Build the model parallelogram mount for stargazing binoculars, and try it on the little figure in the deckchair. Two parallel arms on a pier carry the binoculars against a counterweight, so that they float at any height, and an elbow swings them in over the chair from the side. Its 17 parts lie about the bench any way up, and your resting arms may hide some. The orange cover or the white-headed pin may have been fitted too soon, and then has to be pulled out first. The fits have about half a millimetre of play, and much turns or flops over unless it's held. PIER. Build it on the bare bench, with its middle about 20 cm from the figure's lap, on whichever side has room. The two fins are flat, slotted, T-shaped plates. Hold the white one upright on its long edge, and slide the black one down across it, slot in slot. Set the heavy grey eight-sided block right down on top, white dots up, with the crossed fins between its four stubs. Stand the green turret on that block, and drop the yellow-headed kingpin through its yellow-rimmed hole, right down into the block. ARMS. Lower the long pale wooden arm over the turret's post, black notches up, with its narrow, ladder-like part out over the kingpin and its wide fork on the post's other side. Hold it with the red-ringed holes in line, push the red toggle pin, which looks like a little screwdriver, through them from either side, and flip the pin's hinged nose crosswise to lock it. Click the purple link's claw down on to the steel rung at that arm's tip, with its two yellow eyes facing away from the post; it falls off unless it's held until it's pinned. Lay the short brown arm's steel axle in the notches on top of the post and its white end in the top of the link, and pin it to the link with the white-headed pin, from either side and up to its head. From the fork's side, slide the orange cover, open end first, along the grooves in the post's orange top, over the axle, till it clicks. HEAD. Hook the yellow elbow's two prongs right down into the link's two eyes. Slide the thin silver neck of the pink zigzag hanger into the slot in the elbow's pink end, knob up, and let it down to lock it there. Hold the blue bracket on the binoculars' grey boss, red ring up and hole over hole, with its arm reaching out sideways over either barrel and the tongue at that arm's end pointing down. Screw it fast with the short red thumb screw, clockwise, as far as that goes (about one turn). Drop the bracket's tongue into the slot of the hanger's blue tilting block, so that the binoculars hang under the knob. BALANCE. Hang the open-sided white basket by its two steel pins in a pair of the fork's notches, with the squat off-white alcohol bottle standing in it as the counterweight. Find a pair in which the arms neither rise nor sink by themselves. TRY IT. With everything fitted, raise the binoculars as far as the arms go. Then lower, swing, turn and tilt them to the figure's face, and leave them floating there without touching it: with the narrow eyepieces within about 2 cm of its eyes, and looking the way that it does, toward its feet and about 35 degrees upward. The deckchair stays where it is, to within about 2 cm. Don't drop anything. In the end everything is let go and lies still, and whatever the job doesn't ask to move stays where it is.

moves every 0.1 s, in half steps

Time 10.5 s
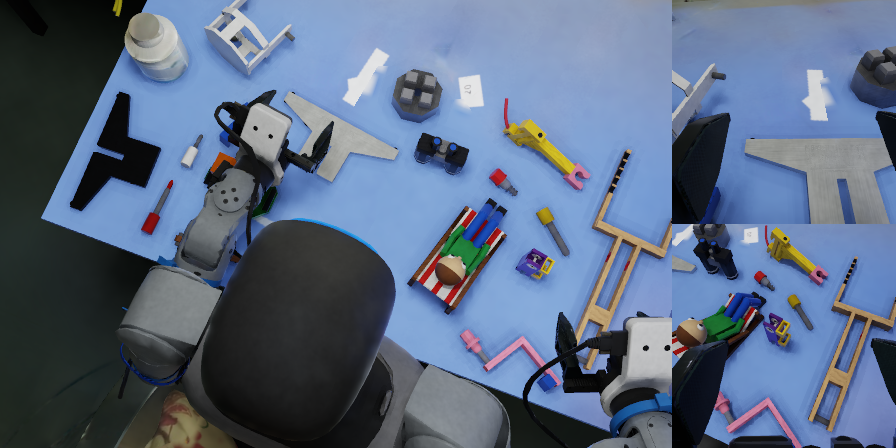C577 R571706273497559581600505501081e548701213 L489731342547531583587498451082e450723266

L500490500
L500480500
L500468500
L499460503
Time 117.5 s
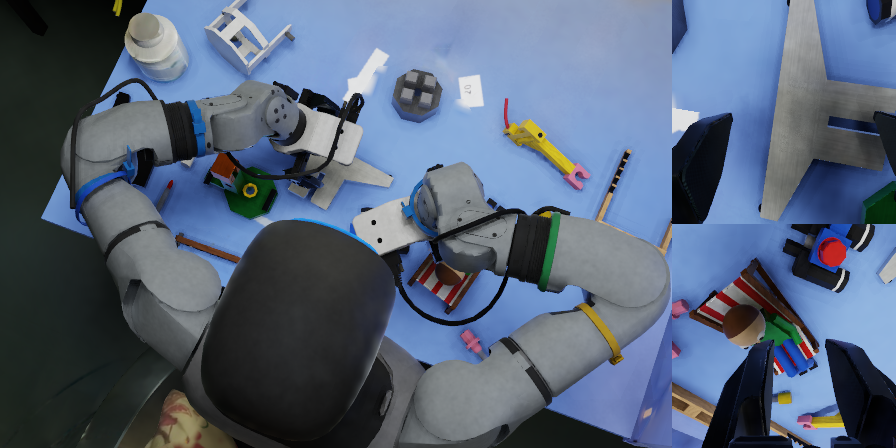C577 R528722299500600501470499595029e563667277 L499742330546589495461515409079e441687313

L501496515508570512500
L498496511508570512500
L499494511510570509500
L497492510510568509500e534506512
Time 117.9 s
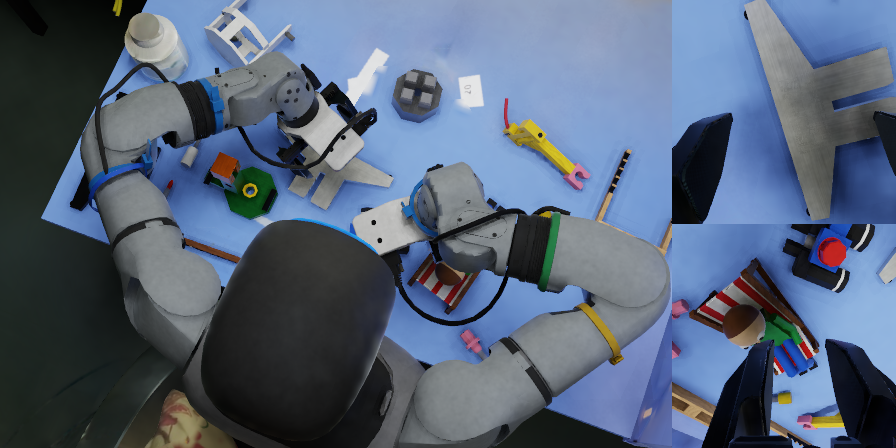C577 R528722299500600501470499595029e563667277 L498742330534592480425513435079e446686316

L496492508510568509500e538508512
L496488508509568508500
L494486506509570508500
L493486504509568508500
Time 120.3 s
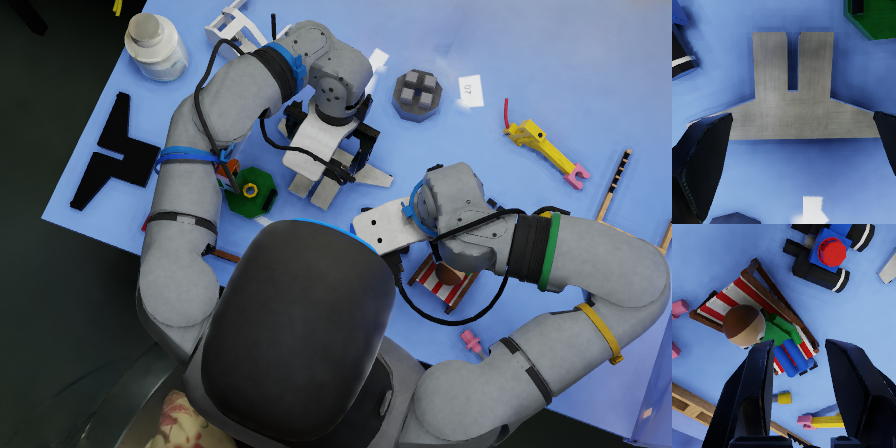C577 R528722299500600501470499595029e563667277 L495739328486596478413498548079e470683319

L500510500
L501520497
L500536494499500498500
L499546492
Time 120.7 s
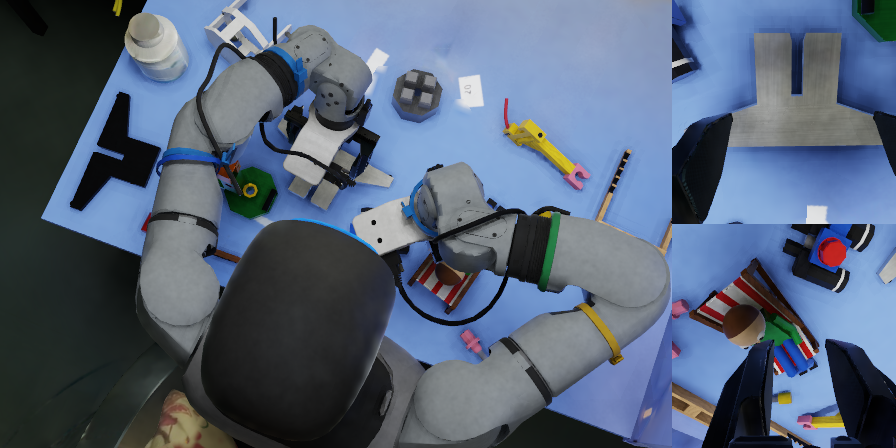C577 R528722299500600501470499595029e563667277 L495743327487596477412500548079e470685319

L497546492
L498544494
L496536495
L497532497
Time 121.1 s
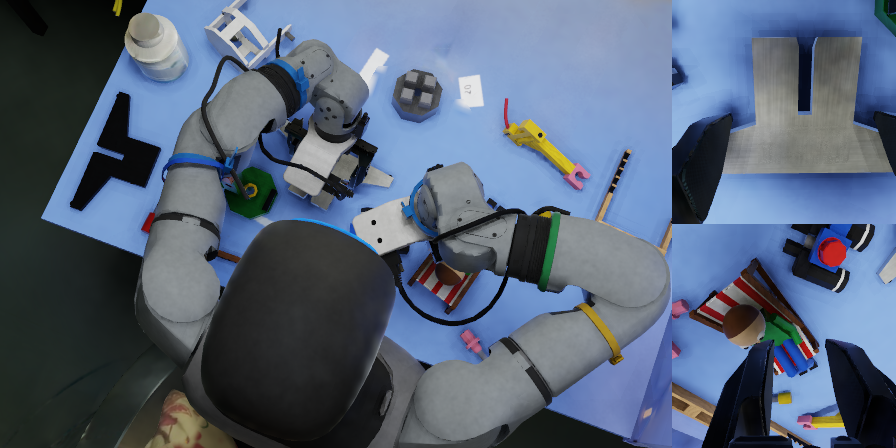C577 R528722299500600501470499595029e563667277 L495749326487596477412500548079e471689317

L497524497
L497520497
L497512497
L497508497
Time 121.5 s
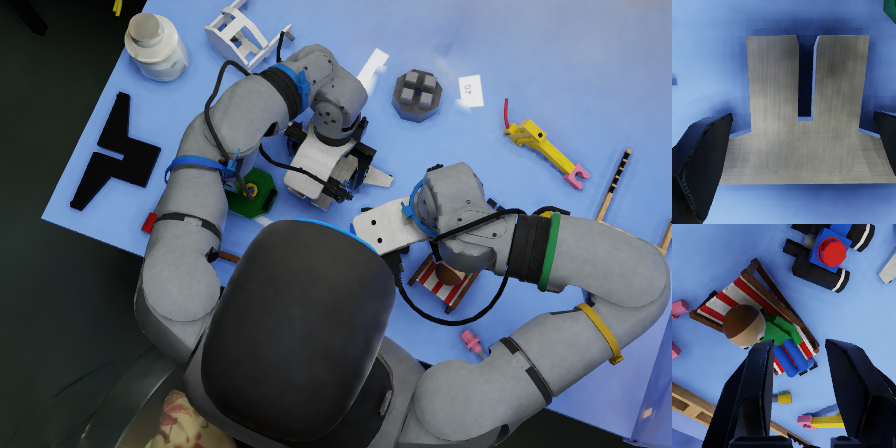C577 R528722299500600501470499595029e563667277 L495752326488597478412500548079e471690317

L497506497
L497506497
L497506497
L498504494
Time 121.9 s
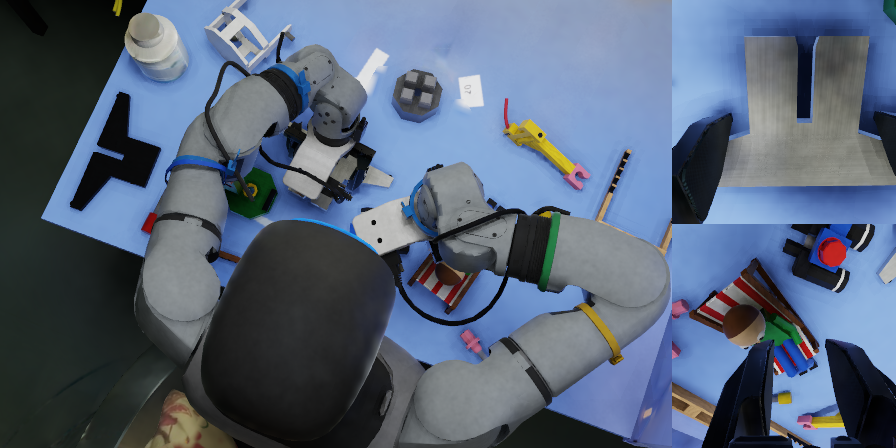C577 R528722299500600501470499595029e563667277 L495752326487597477412500548079e471690317

L499504496
hold
hold
hold
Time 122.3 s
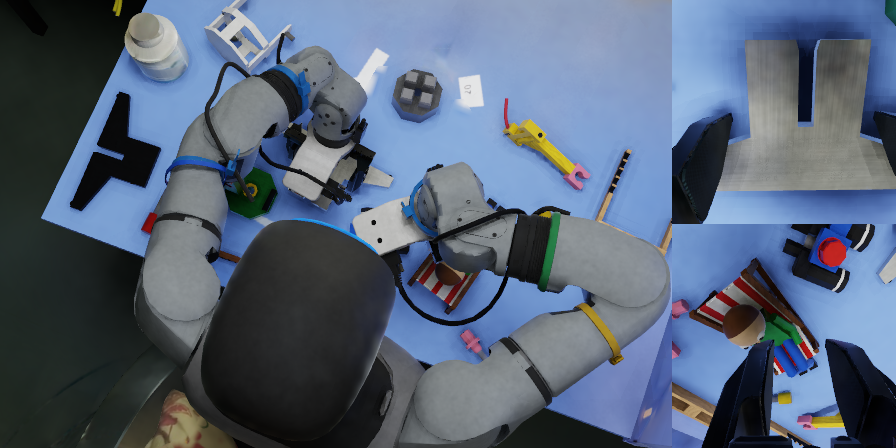C577 R528722299500600501470499595029e563667277 L495752326487597477412500548079e471691317

hold
L500500500500502500460
L500500500500502500460
L500500500500500500460
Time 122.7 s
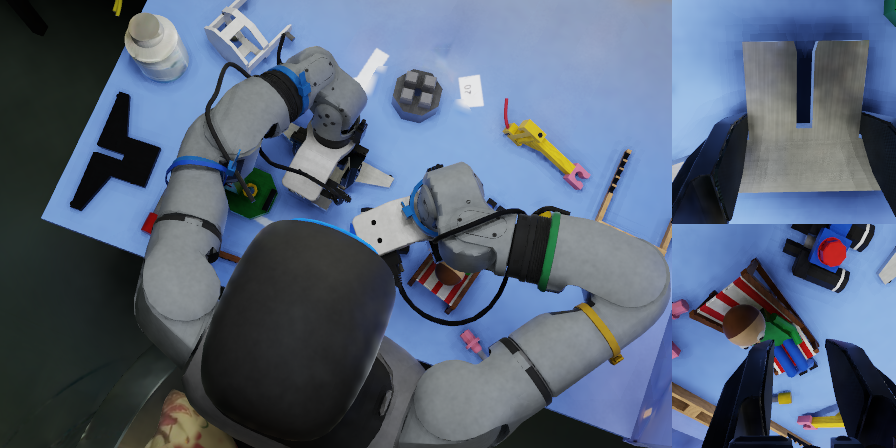C577 R528722299500600501470499595029e563667277 L495753325487596477413500549060e472691317

L500500500500500500460
L502498499500500500460
L500498500500500500460
hold
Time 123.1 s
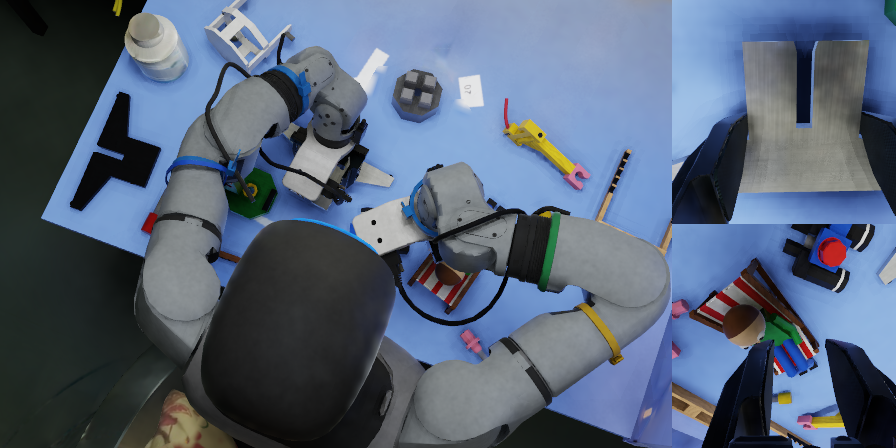C577 R528722299500600501470499595029e563667277 L495753325487596477413500549060e472691317

hold
hold
hold
R500500500500500500515 L501490502
R499500498500500500515 L501480502
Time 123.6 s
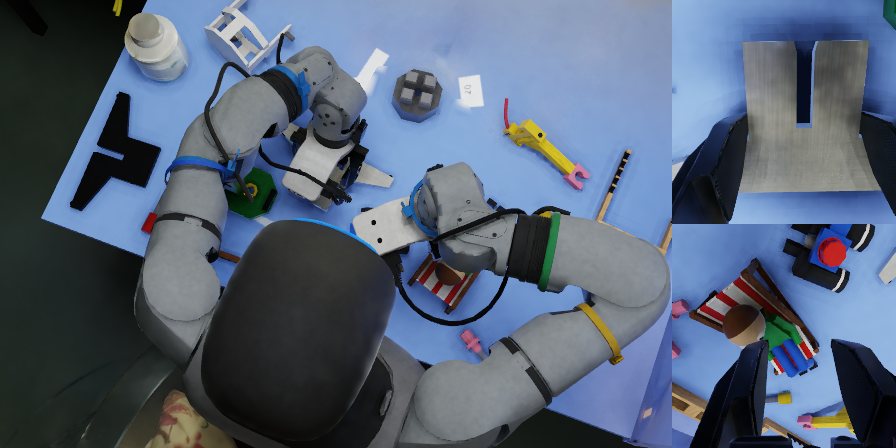C577 R528722299500600501470499595039e563667277 L494752325487596477413500549060e471690317

R499500498500500500509 L501470502
L503464501
L509460501497494492490
L515460501495488487490
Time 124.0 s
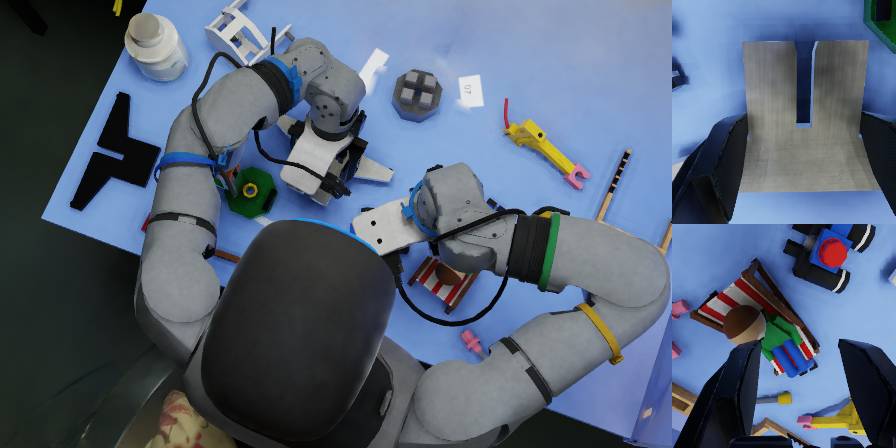C577 R528722299500600501469499595044e563667277 L494746326489596476412501547060e468688318

L525458506491474474490
L533458510488466466490
L542454513484458455490
Re498488501 L546456512483454451490
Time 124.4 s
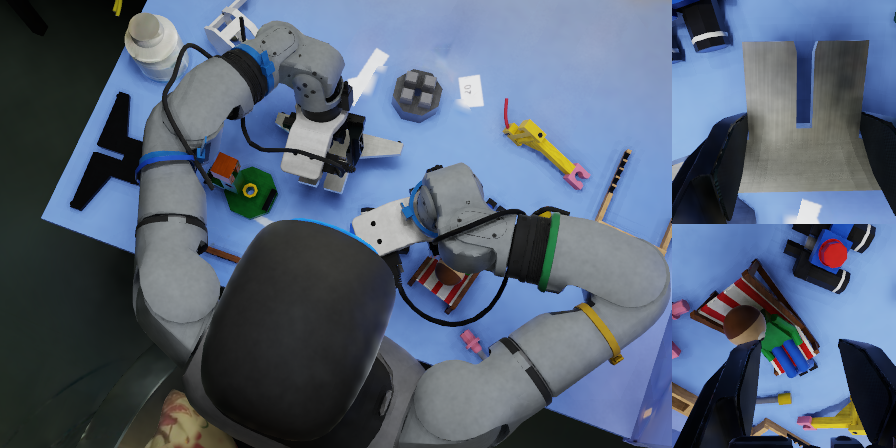C577 R527722299500600501469499595044e563667277 L498740328512595470406520526060e461685319

Re498488501 L547456514483452449490
L551454514483452449490
R504502499 L552452516482452447490
L551450519482450447490
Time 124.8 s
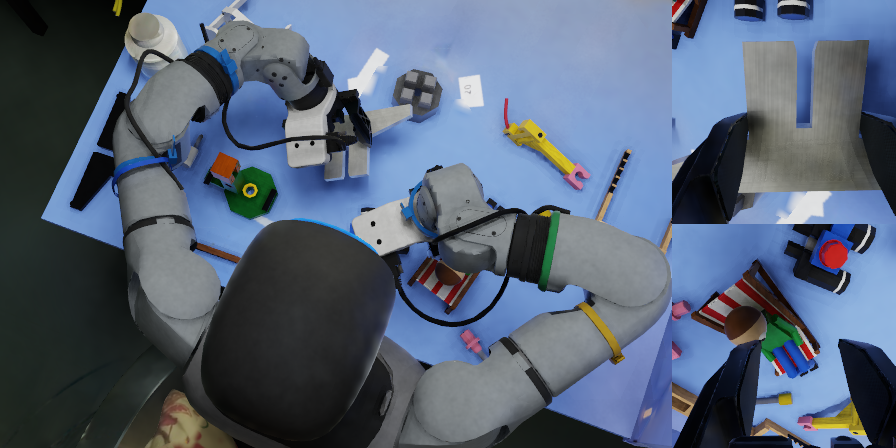C577 R528722299500600501470499595044e563665277 L504735330545584469412546495060e453686318

L550448521484450446490
L551446520484450446490
L550444523486450446490
L550442523486450446490
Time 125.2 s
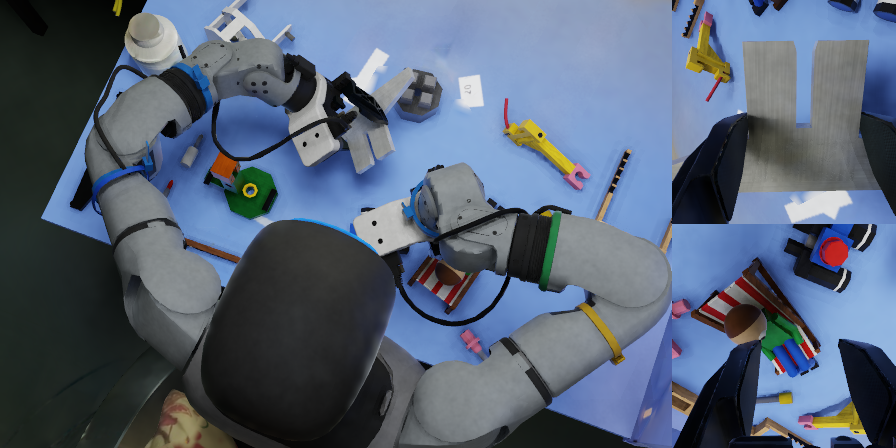C577 R528722299500600501470499595044e563665277 L510729333574564480433566466060e445689315

L549440526486450446490
L546438524486450446490
L543438526486448446490
L541438526486448446490
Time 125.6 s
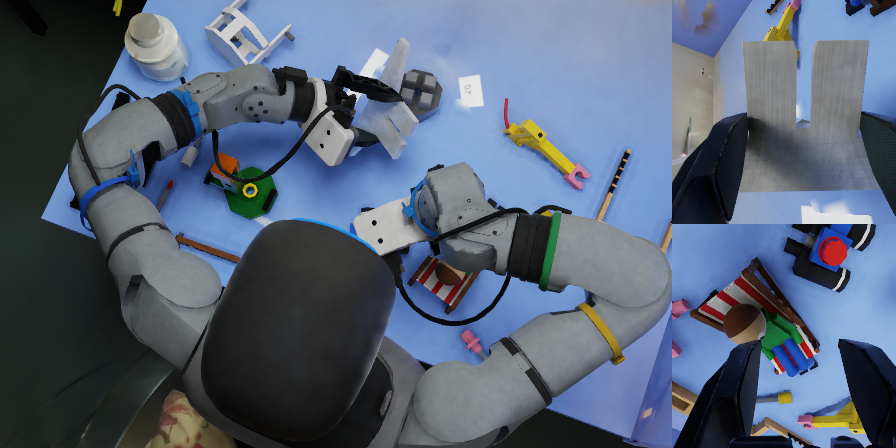C577 R528722299500600501470499595044e563665277 L517723336592540501468576443060e441692312

L538442525487452450490
L534444526489456455490
R499500504501504504500 L528450520491466463490
R499500511503508509500 L523456518493470467490e507532489
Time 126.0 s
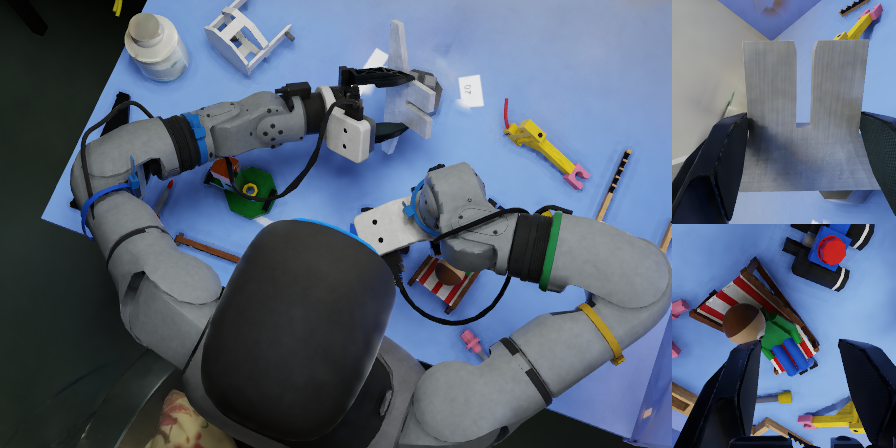C577 R528722299499600501471499596044e563666276 L522718339596520522500574433060e440696310

R501498523506516523500 L515466512497478473490e507528489
R502494531509520533500 L512466511499484479490
R502490542513526544500 L506470511506492487490
R499486551515530550500 L505476502504498492490
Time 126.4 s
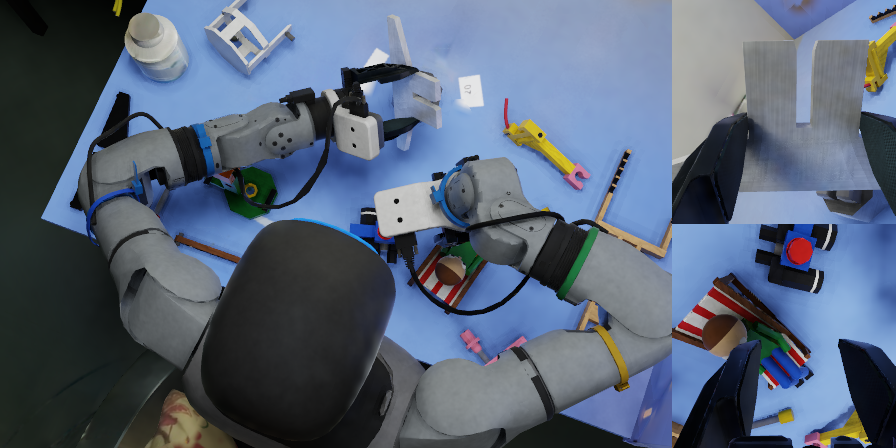C577 R529722304481598507487490599044e568669269 L524716340595513530512572432060e441699309

R499484558517534556500 L503480501504500494490
R497480560519536557500 L503482501504500494490
R500478557519536557500 L503482501504500494490
R500476555521536556500 L503482501504500494490
